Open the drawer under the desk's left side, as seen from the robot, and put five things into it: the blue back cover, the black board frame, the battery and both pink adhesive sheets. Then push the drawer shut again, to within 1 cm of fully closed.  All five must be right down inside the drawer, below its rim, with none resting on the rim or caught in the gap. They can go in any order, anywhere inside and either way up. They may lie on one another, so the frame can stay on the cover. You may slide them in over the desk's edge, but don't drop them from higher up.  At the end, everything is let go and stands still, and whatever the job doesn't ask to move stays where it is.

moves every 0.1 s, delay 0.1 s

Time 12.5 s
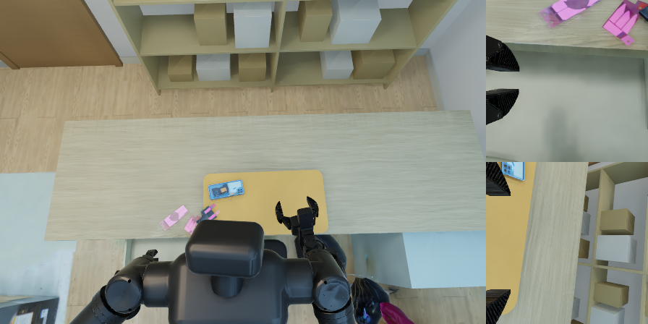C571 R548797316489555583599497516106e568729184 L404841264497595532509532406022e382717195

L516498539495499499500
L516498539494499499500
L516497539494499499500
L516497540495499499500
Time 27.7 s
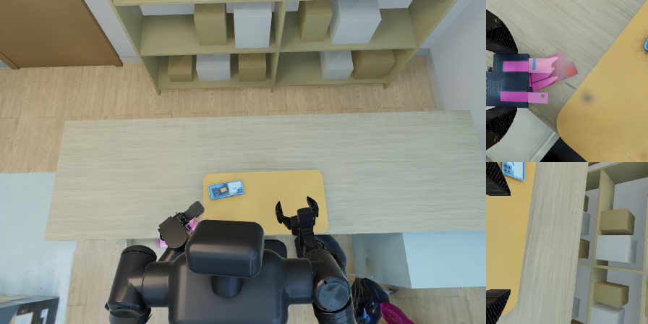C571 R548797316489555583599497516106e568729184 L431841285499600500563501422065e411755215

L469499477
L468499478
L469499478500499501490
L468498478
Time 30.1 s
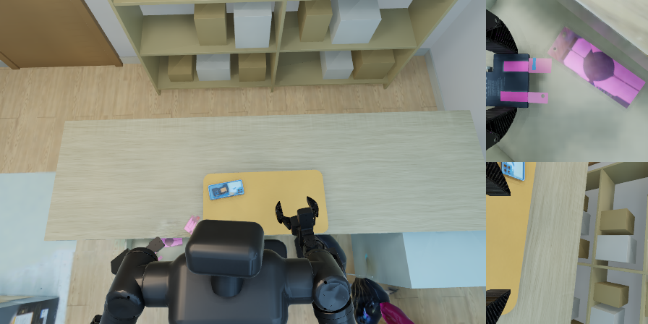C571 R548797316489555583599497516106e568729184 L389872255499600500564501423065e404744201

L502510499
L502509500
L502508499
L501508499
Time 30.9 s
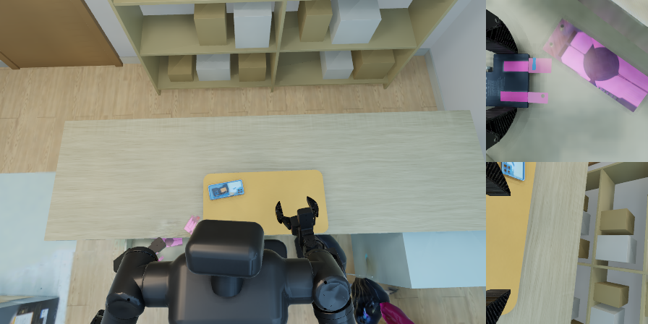C571 R548797316489555583599497516106e568729184 L389876255499600500564501423065e405747204

L501501499
L501501499
hold
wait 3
L500500500500499500516
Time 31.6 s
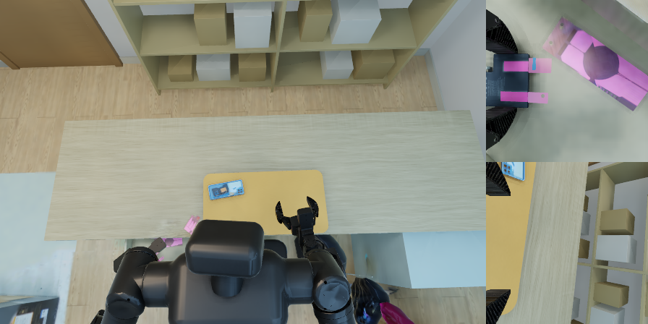C571 R548797316489555583599497516106e568729184 L390877255499600500564501424065e405747204

L500500500500499500516
L499500500500500501515
L499500500500500501507
hold
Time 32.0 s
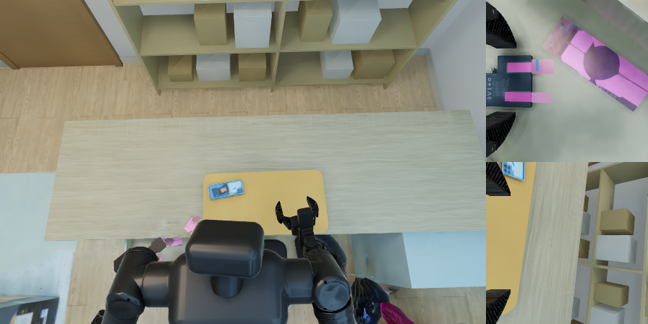C571 R548797316489555583599497516106e568729184 L389877255499600500565501424079e405746203

hold
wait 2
L500477500
L500455500
L497444501
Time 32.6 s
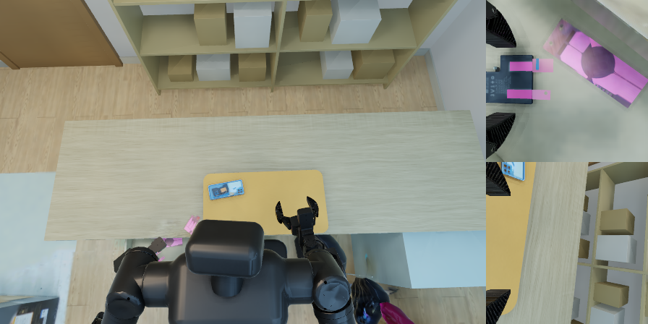C571 R548797316489555583599497516106e568729184 L390868255499600500565500424079e404743200

L498443500
L504448505500503500500
L509453509500505500500
L515465515501507500500
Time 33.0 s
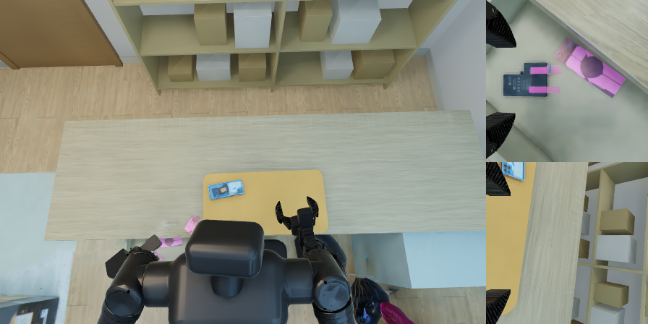C571 R548797316489555583599497516106e568729184 L392848257499600499563500422079e401734192

L519476517501508500500
L524486518500509500500
L526491521500510500500e486506517
L528496523500510500500e487510521
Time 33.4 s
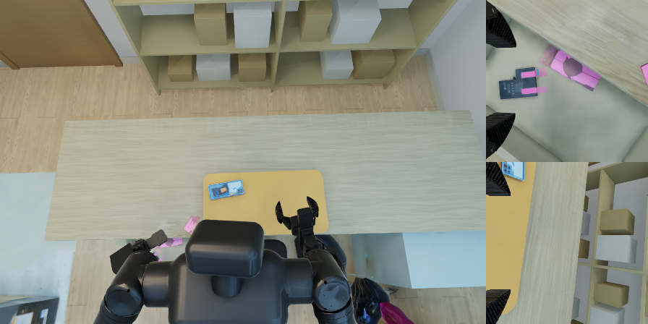C571 R548797316489555583599497516106e568729184 L401841264499600500553500415079e397734194

L527498523500511500500
L528500523500511499500
L527500523500510499500
L526501523500510500500
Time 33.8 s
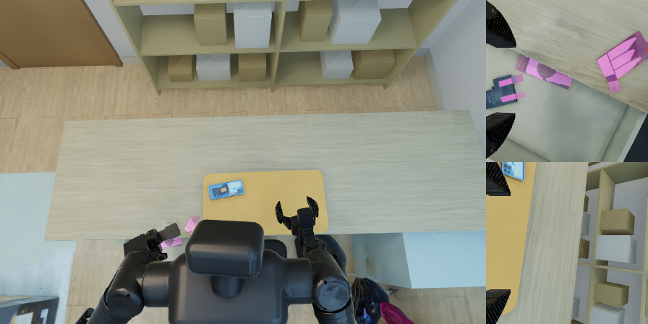C571 R548797316489555583599497516106e568729184 L411840273499600500540500408079e394739203

L526502522500510500500
L526502522500510500500
L526501522500510500500
L526501523501510500500
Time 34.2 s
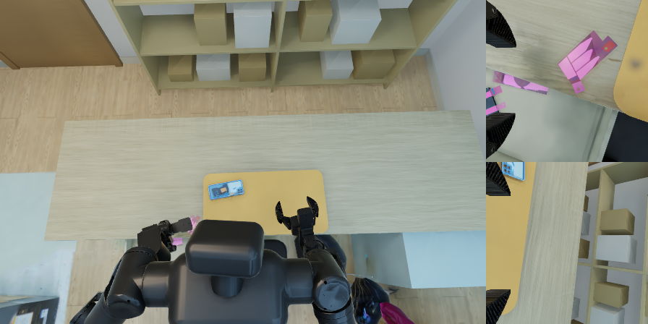C571 R548797316489555583599497516106e568729184 L422840282499600500527500404079e395745212

L526501523501511500500
L527501522500511500500
L526501522500510500500
L516501514500506500500
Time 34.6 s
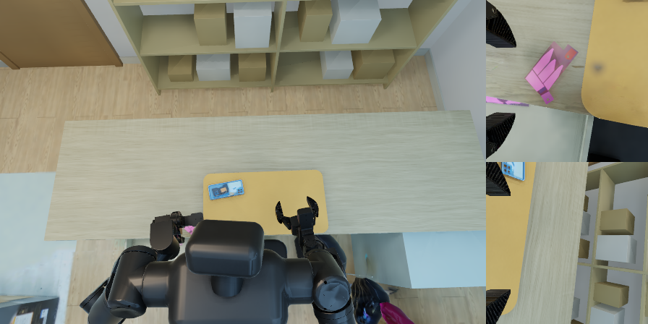C571 R548797316489555583599497516106e568729184 L433840292499600501512501401079e398751221

L513503512500505500500
L514504511499505500500
L515503512500506500500
L509502509500504501500
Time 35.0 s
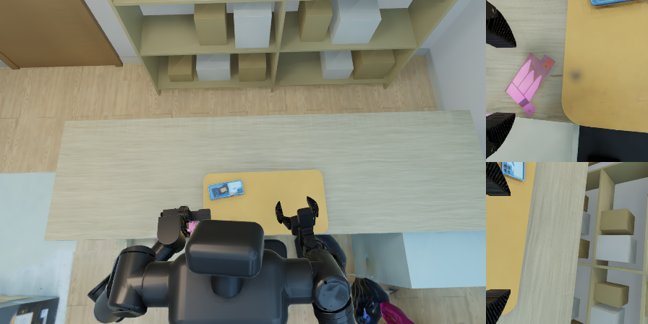C571 R548797316489555583599497516106e568729184 L438841296499600501505501400079e400754226

L507505505500503501500
L506507505
L505506504499502500500
L504505504
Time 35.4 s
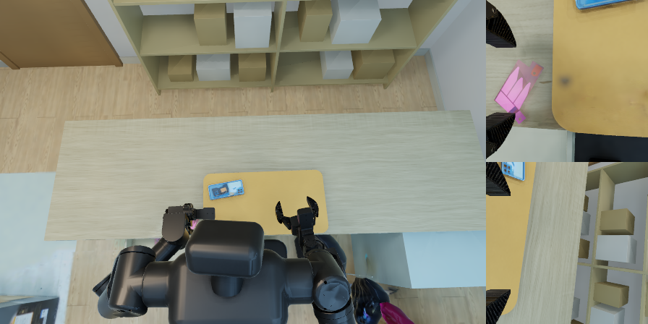C571 R548797316489555583599497516106e568729184 L440843298499600501503501400079e402755229

L502506502500502500500
L502508500
L500508499
L500506499
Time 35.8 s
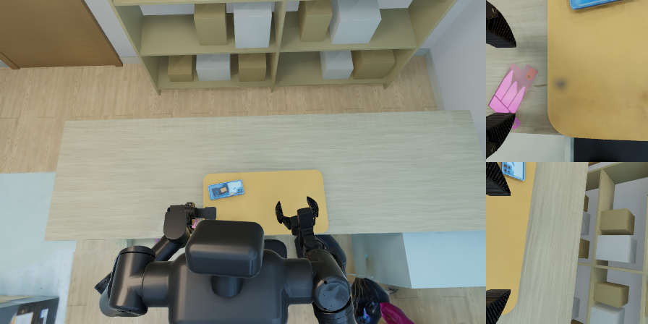C571 R548797316489555583599497516106e568729184 L441845299499600501501501400079e403756230

L500503499
hold
hold
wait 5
L500503500500500500460
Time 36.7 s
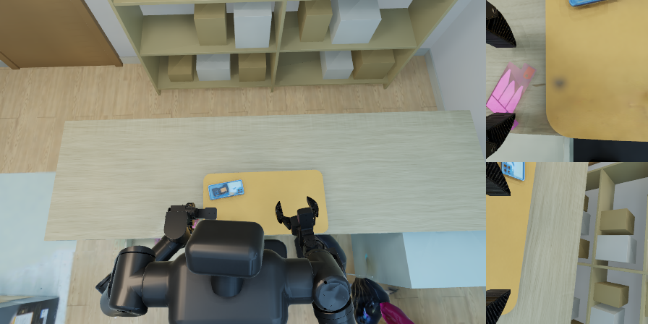C571 R548797316489555583599497516106e568729184 L441846299499600501501501400079e403756230

L500506500500500500460
L499506499500500500460
L499505499500500500467
L500504499500500500479
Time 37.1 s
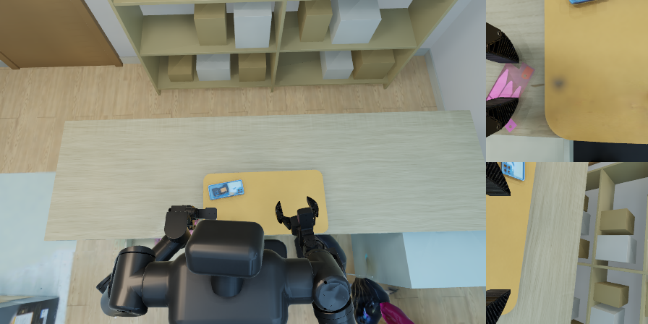C571 R548797316489555583599497516106e568729184 L441848299499600501501501400034e404756230

L500503499499500500488
L500503499
L500503500
L500503500
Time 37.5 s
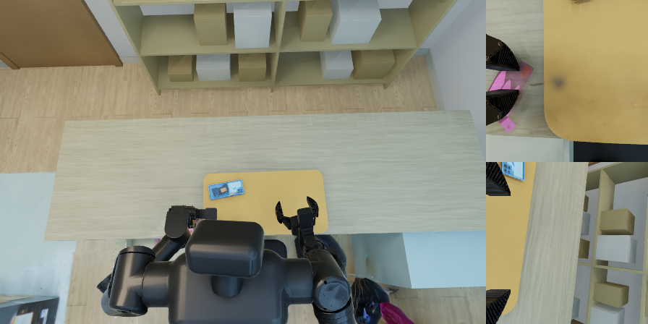C571 R548797316489555583599497516106e568729184 L441849299499600500501500400023e404756230

L500500500
hold
L500499500
L500498500
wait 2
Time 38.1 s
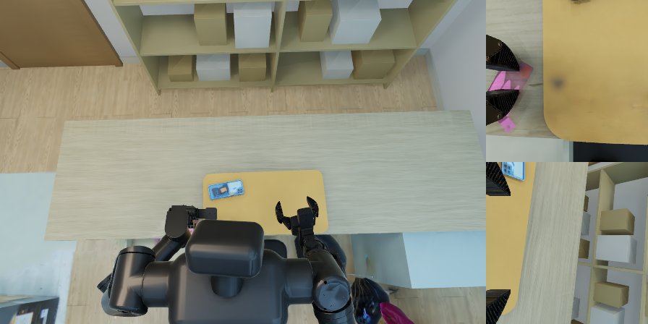C571 R548797316489555583599497516106e568729184 L441849299499600500501500400023e404756230

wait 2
L498500498
L497501496
L496502494
L495501493
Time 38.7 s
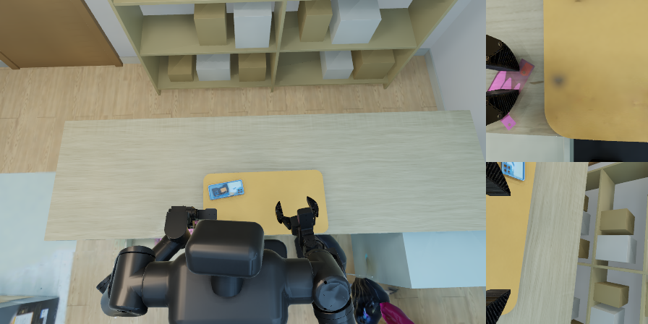C571 R548797316489555583599497516106e568729184 L441849297499600500501500400023e403756229

L493501490
L493502488
L492502485
L491502483
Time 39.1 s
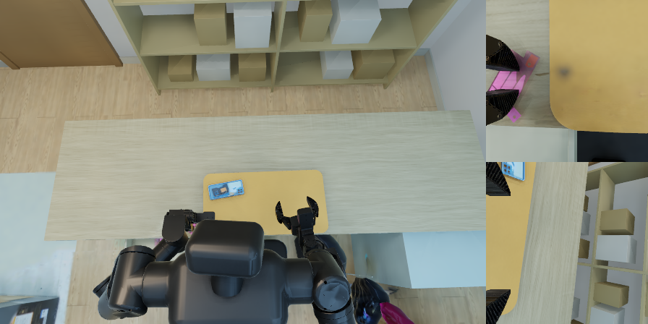C571 R548797316489555583599497516106e568729184 L439849294499600501501501400023e401754226

L489502480
L489501480
L490501481
L492502483
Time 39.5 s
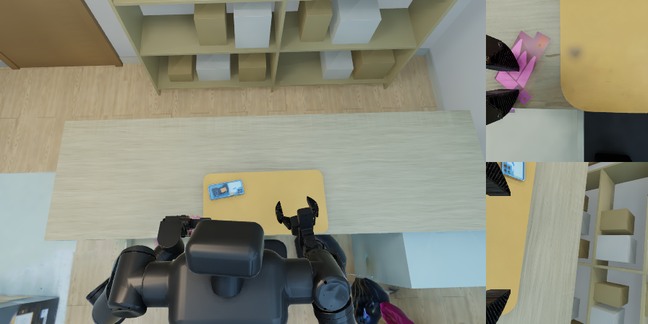C571 R548797316489555583599497516106e568729184 L435849288499600501501501400022e398751222

L492501485
L492501484
L492501485
L492501485
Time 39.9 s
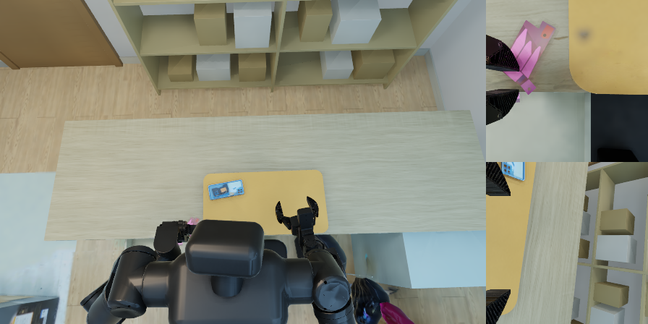C571 R548797316489555583599497516106e568729184 L433849283499600501501501400022e396749218

L492501486
L492501485
L492501485
L492501485
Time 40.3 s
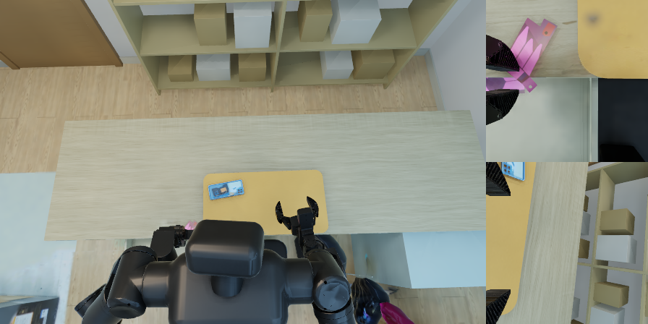C571 R548797316489555583599497516106e568729184 L430849277499600501501501400022e393745214

L491501484
L491501483
L493501487
L495489491
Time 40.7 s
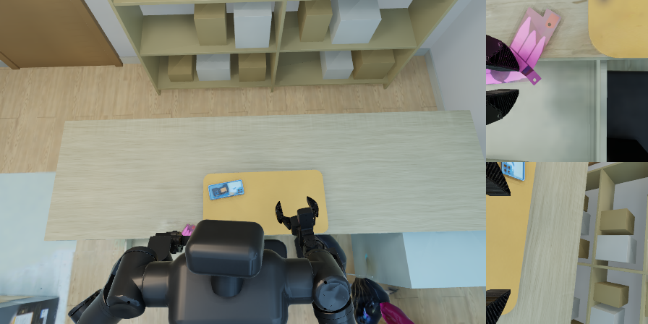C571 R548797316489555583599497516106e568729184 L427849272499600500501500400022e391742211

L494477492
L495483494
L498494498
hold
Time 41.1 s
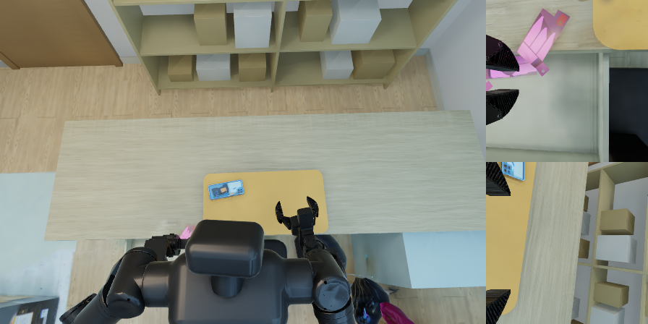C571 R548797316489555583599497516106e568729184 L426844269499600500501500400022e388739210

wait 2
L506498512501508500500
L513497523501515500500
L517497530501519500500
L517497530501519500500
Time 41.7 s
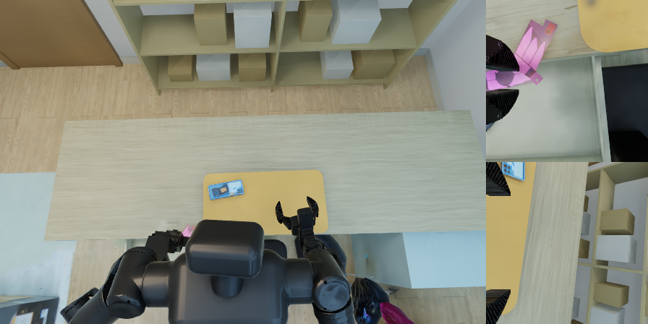C571 R548797316489555583599497516106e568729184 L431842278499600501480501402022e387741217

L517496530501519500500
L516497529500518500500
L510498519500511500500
L507500516501509500500
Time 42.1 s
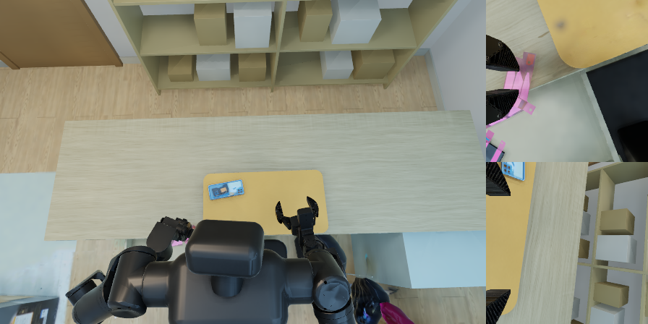C571 R548797316489555583599497516106e568729184 L436841287500600501462501408022e387744225

L509502513500511500500
L508502516500510501500
L506502513500507500500
L506503509500505500500
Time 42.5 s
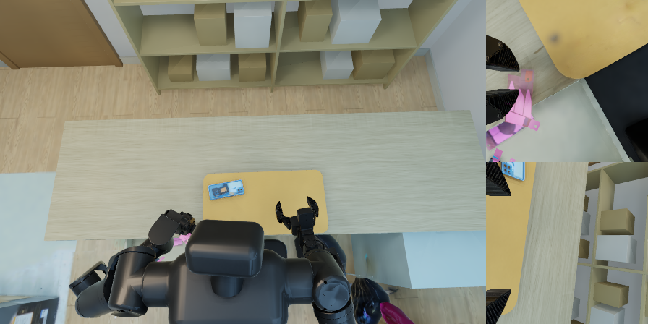C571 R548797316489555583599497516106e568729184 L439842292499600501450501414022e387746231

L504505506500504500500
L505506505500504500500
L503504503
L502504502
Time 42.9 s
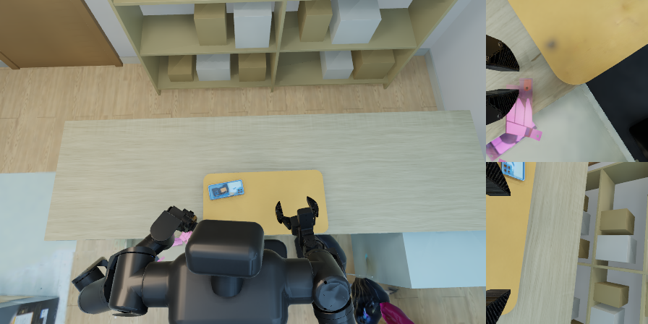C571 R548797316489555583599497516106e568729184 L440843294499600502446501416022e388748233

L502507501
L502508500500501500500
L502505500
L501502500
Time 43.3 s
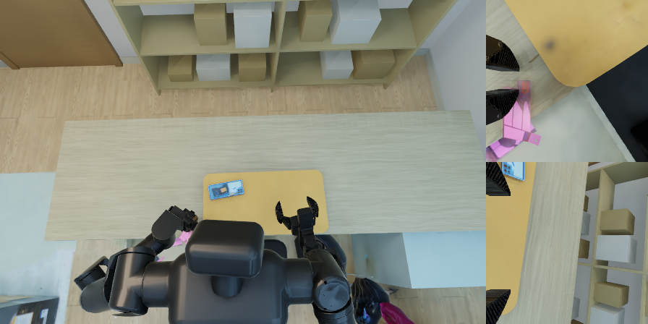C571 R548797316489555583599497516106e568729184 L440845294499600502446501416022e389748234

hold
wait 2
L502504499500502499500
L503506499500503499500
L502506499499503500500
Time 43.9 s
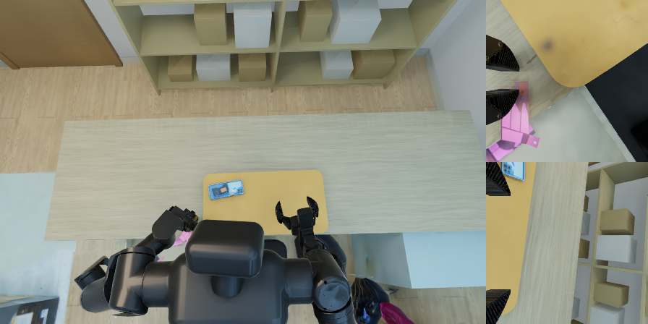C571 R548797316489555583599497516106e568729184 L441847294500600502444502417022e389748234

L502504500
L501504500
L501504499
L500503500
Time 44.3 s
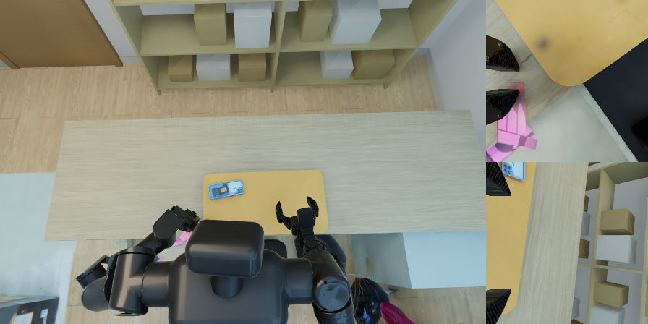C571 R548797316489555583599497516106e568729184 L441848294500600501443501418022e390749235

L500503500
L500503500
L501503499
L501503500
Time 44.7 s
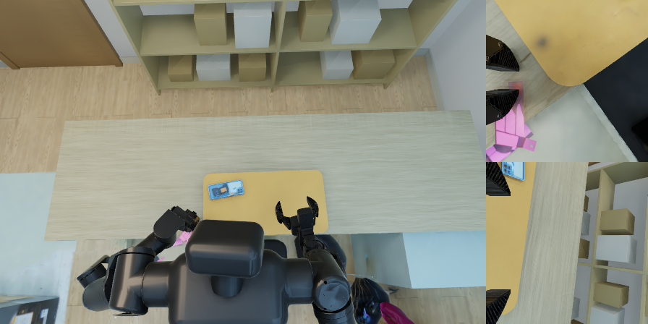C571 R548797316489555583599497516106e568729184 L441849294500600501443501418022e390749235

L500500500
hold
L500499500
L500498499
L499499499
hold
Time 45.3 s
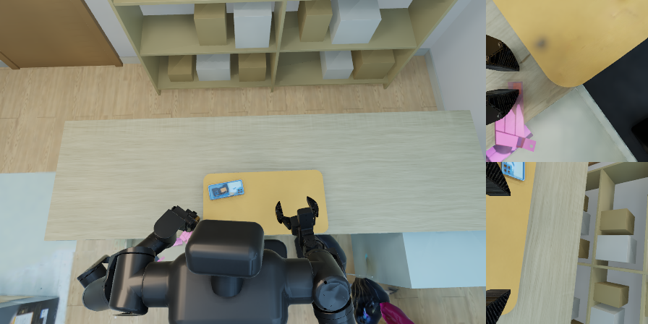C571 R548797316489555583599497516106e568729184 L442849294500600501442501418023e390749235

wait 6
L499500499
L497501496
L496501494
L495501493
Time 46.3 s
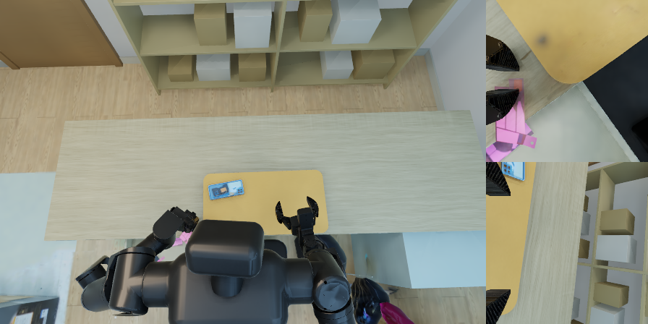C571 R548797316489555583599497516106e568729184 L441849293500600501442501418023e389748234

L493501490
L492502488
L490502486
L489501484
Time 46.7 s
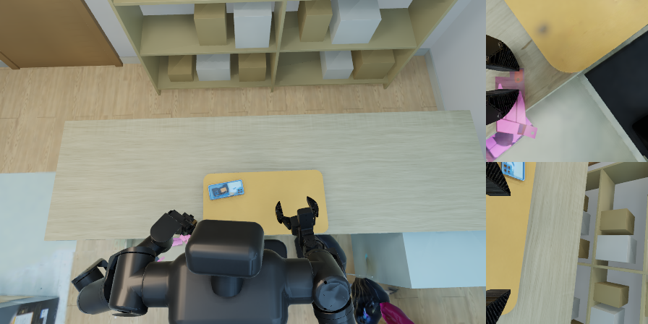C571 R548797316489555583599497516106e568729184 L437849289500600502442502418023e386746231

L489501483
L491501484
L491501486
L491501486
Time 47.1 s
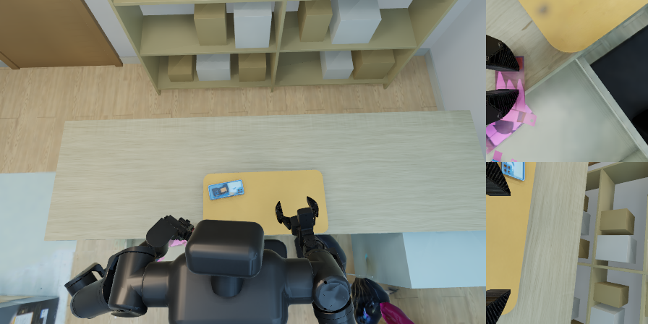C571 R548797316489555583599497516106e568729184 L434849285500600502442502418022e384743229

L491501486
L491501486
L491501486
L491501486
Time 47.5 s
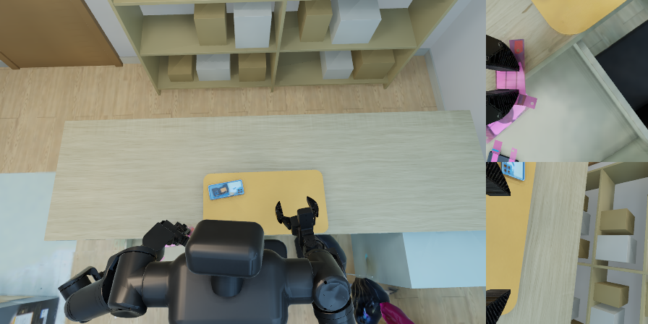C571 R548797316489555583599497516106e568729184 L431849280500600502442502418022e381739227

L491501486
L491501486
L491501486
L491501486
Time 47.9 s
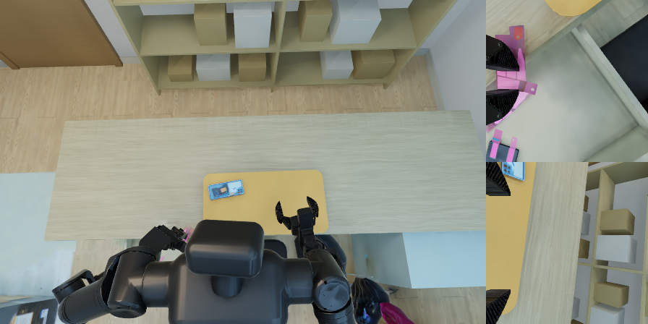C571 R548797316489555583599497516106e568729184 L428849275500600502442502418022e378736225

L490501485
L489501484
L493500489
L494489491
